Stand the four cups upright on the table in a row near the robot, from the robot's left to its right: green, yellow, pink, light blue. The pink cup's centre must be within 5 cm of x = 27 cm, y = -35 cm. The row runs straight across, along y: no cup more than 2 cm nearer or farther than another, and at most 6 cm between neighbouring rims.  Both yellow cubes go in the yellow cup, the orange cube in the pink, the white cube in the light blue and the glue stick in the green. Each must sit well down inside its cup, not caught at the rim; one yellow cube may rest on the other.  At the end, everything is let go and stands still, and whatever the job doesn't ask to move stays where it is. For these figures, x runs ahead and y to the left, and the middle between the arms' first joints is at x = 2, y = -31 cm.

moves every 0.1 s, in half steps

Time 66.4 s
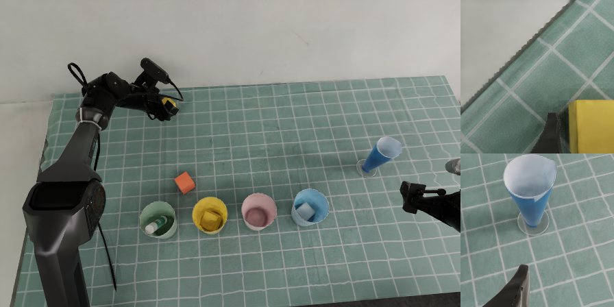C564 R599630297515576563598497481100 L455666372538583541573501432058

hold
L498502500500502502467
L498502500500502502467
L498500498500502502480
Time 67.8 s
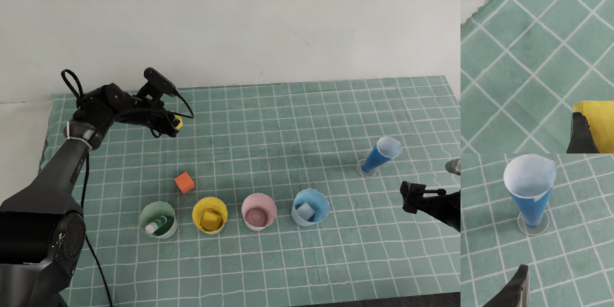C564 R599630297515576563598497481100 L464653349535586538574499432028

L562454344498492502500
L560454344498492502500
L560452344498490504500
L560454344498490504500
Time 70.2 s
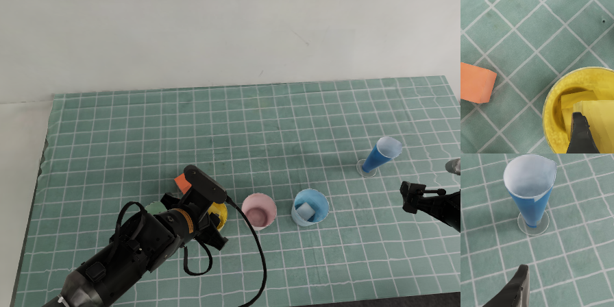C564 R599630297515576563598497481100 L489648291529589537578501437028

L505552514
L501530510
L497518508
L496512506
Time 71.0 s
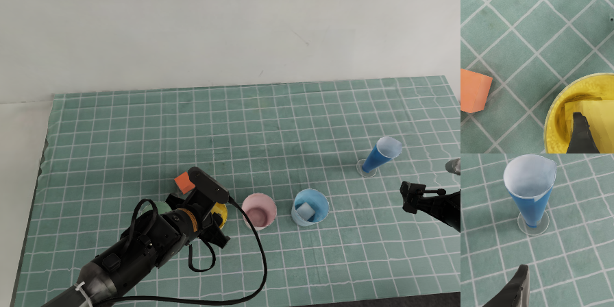C564 R599630297515576563598497481100 L489653292528589536578501438028

L498506502
hold
hold
hold
hold
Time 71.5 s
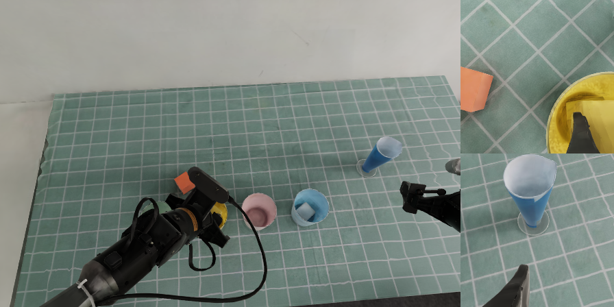C564 R599630297515576563598497481100 L489654292528589536578501438028

L500498500500498500511
L500498500500498500511
L500500500500498500507
hold
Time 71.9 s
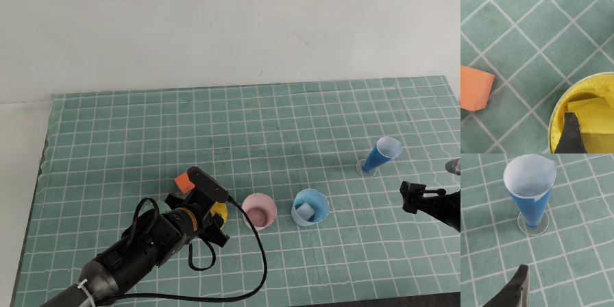C564 R599630297515576563598497481100 L489654293528589536579501439038

hold
hold
L494472496500504500500
L486444493498506502500
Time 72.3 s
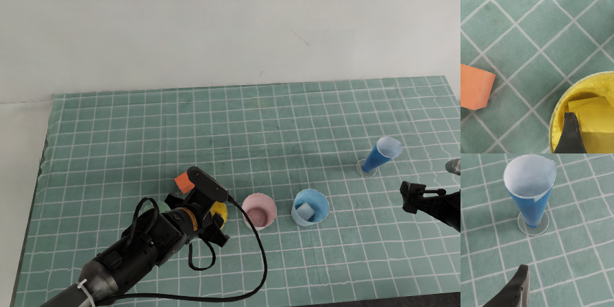C564 R599630297515576563598497481100 L488652293527589536579501438038

L457434519495518508500
L429436545491526511500
L405468576485536517520
L394500595481544519520
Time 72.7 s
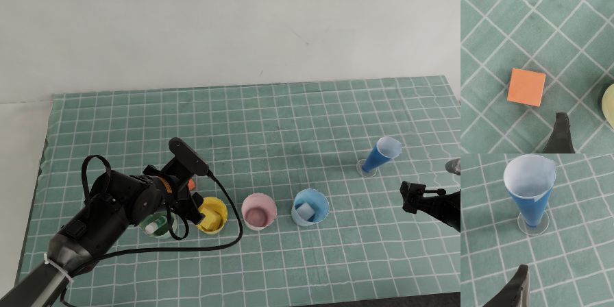C564 R599630297515576564598497481100 L476644303524593529571504429052

L423532577481538515510
L454546553485528509500
L489534521492516501500
L502516506496508498500
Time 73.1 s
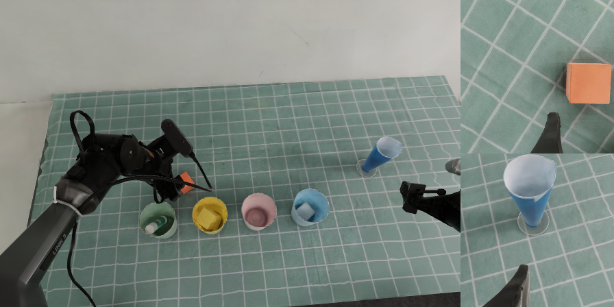C564 R599630297515576564598497481100 L468651312521596518560502420057

L506500500
L504496500
L504496500
L504496500
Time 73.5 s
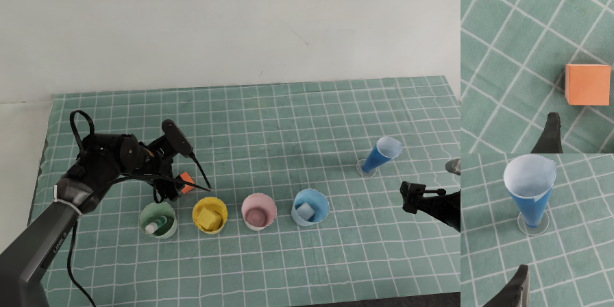C564 R599630297515576564598497481100 L468651312522596518560501420057

L504496498
L504496498
hold
hold
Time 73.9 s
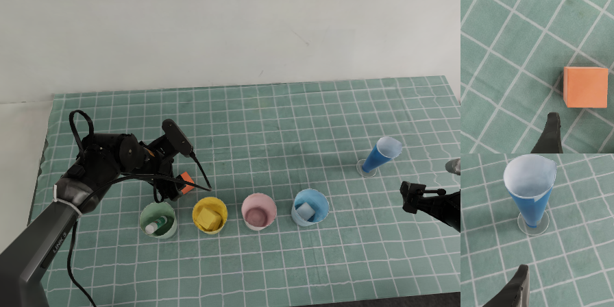C564 R599630297515576564598497481100 L468651313523596518559501420057

hold
L506520502
L514540507500502500500
L519566513
L523582516
L521572513
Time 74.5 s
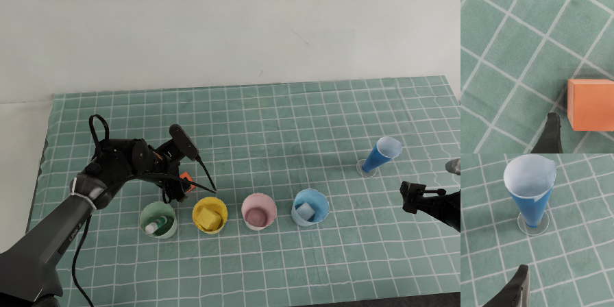C564 R599630297515576564598497481100 L470660314523596517559500419057

L515554511
L510530507
L506516502
L504510498
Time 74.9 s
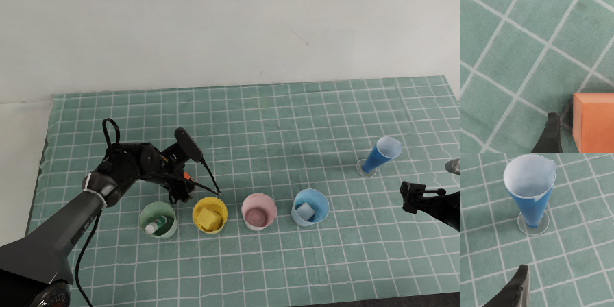C564 R599630297515576564598497481100 L472664316524596518559500419057

L504508498
L504508496
L504508496
L502506498
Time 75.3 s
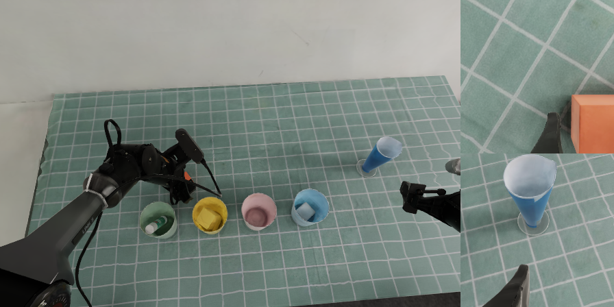C564 R599630297515576564598497481100 L472665315523596518559501419057

L500504498
hold
hold
hold
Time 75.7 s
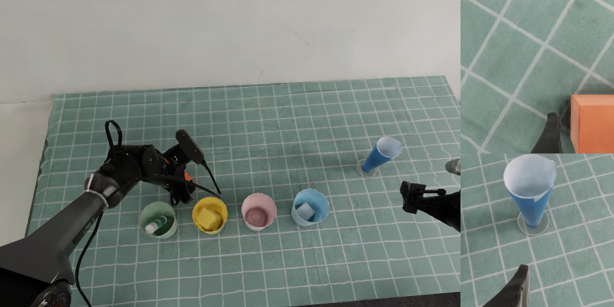C564 R599630297515576564598497481100 L472665315523596518559501419057

hold
L500500500500500500467
L500500500500500500467
L500500500500500500480
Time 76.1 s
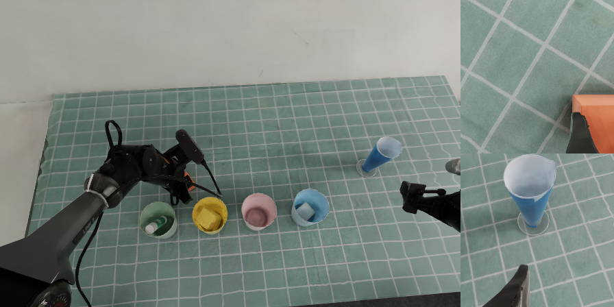C564 R599630297515576564598497481100 L472665315523596518559501419028

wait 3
L500476500500500500506
L500452498
L521406487498498500500
L542368477500496500500
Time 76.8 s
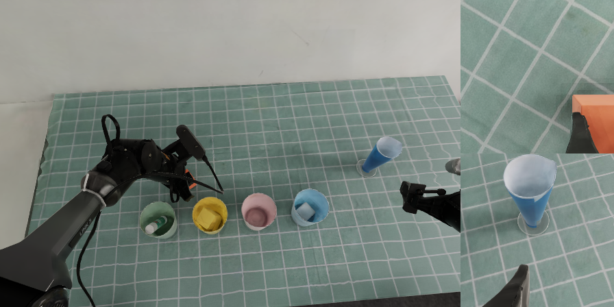C564 R599630297515576564598497481100 L474658315524596517559500419028

L573358459500492502500
L592366444500490502500
L615408429498490502500
L628444420498488502500
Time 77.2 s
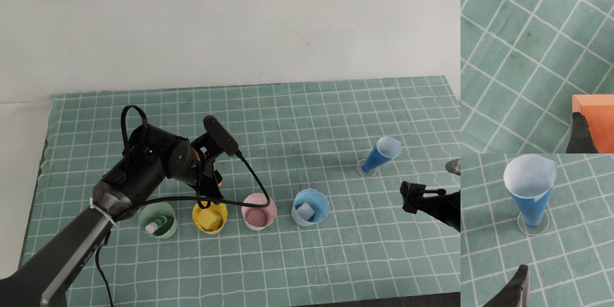C564 R599630297515576564598497481100 L492640306523596517561500420028

L632470420500488500500
L631480426500488500500
L595502450500490502500
L560520470500490502500
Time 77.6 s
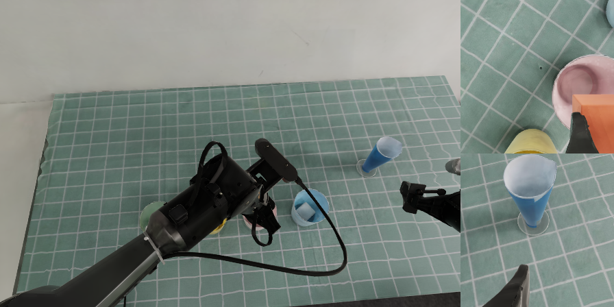C564 R599630297515576564598497481100 L513638293523596517563499422028

L523518489500492504500
L506508502502494502500
L499500508
L497498508
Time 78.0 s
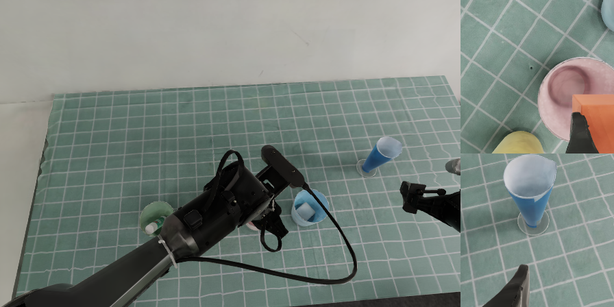C564 R599630297515576564598497481100 L515640292522596517565499424028

L497498508
L497496508
L500496506
L500498504
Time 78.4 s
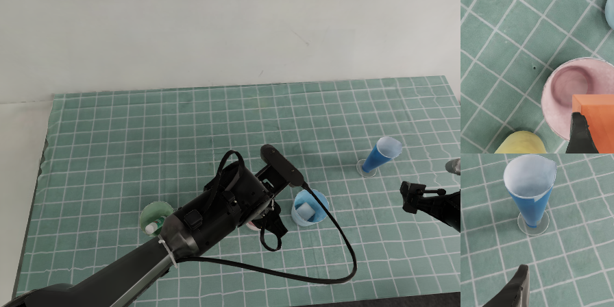C564 R599630297515576564598497481100 L515640293521596518565500424028

L502498504
L502498502
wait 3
L502526502496500504500
L504554506489498509500
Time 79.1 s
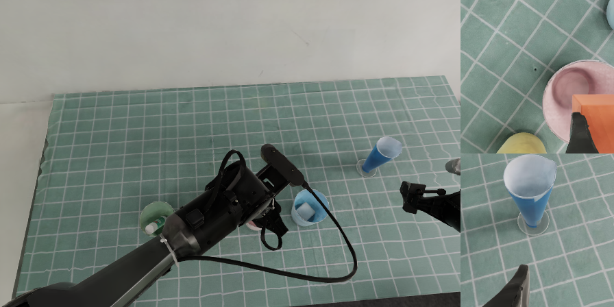C564 R599630297515576564598497481100 L515642293520596517565500424028

L505582508487498513500
L503598508485498515500
L503582508489500509500
L500564504491500507500
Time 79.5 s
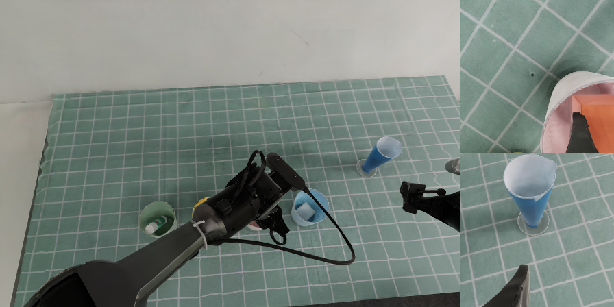C564 R599630297515576564598497481100 L517655295513598511565500424028

L496536502
L494518500
L494508500
L492506497
L492506497
L492506497
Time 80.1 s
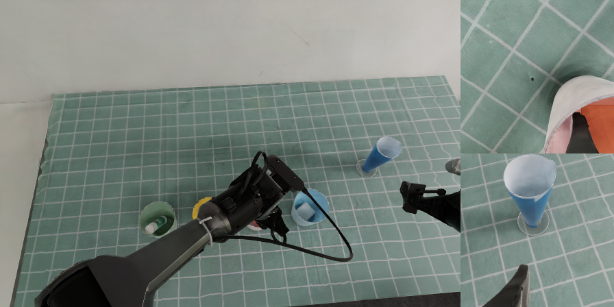C564 R599630297515576564598497481100 L517658295512599510565500424028

L494506498
L496504498
hold
hold
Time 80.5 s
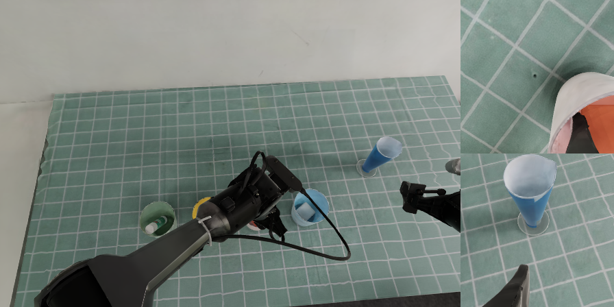C564 R599630297515576564598497481100 L516659295511599510565500424028

hold
hold
L502498500500500498514
L500498500500500498511
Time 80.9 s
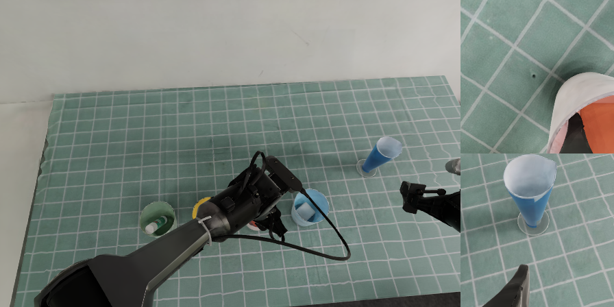C564 R599630297515576564598497481100 L516659295512599510565500424036

L500498500500500500506
hold
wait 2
L496468496502498500500
L492438495504496500500
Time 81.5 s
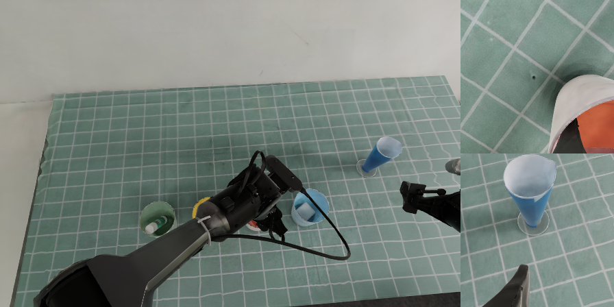C564 R599630297515576564598497481100 L516658295512599510566500424039

L464394492509482493500
L439362490513470487500
L392372489519456485540
L358398489519448487540
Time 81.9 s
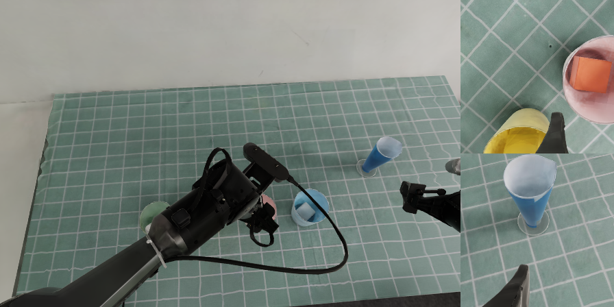C564 R599630297515576564598497481100 L505638292517597519577499436063

L332434487521440489540
L326454489525436490527
L324470490529432490515
L324478494535432490500
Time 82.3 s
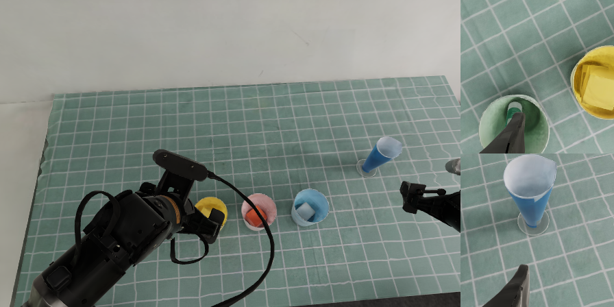C564 R599630297515576564598497481100 L476631288512593535594501467099

L322486494537432492500
L322490494536434494500
L320492494534438498500
L320494492534442502500
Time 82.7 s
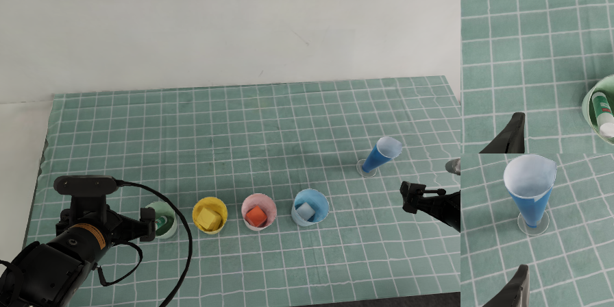C564 R599630297515576564598497481100 L446631285497585553600501505100

L332496491530452506500
L346498492526464508500
L386498494518478505500
L420496499514488505500
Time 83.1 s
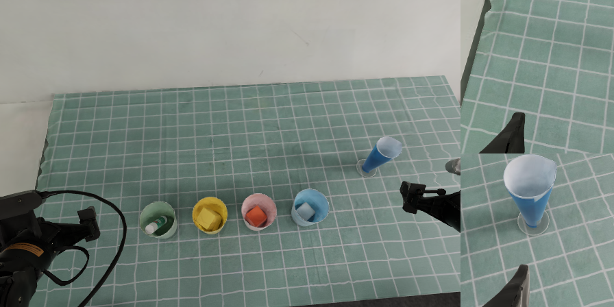C564 R599630297515576564598497481100 L421632282481579559596502528100

L460492503510496503500
L482490505508500503500
L496492506506500502500
L500492504
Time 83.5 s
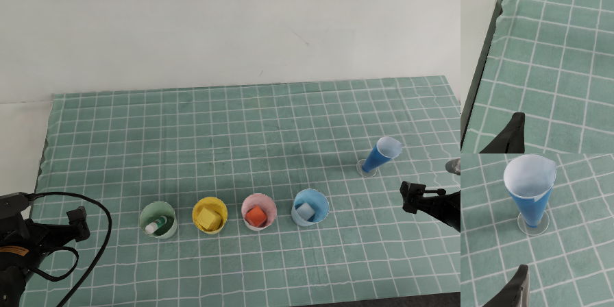C564 R599630297515576564598497481100 L418632282481578560596502529100

L498492504
L498492504
L498494504
L498494502
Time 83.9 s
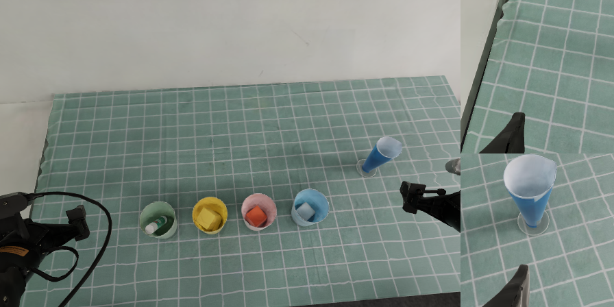C564 R599630297515576564598497481100 L417631282480577561596502529100

hold
hold
hold
hold
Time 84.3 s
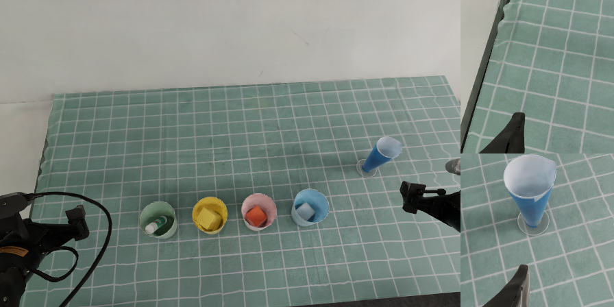C564 R599630297515576564598497481100 L417631282480576561596502529100

hold
hold
hold
hold
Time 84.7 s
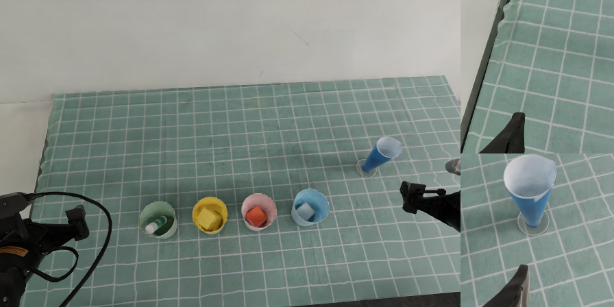C564 R599630297515576564598497481100 L417631282480576561596502529100

hold
hold
hold
hold
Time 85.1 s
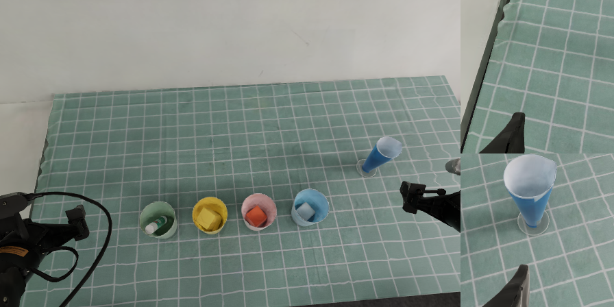C564 R599630297515576564598497481100 L417631282480576561596502529100

done
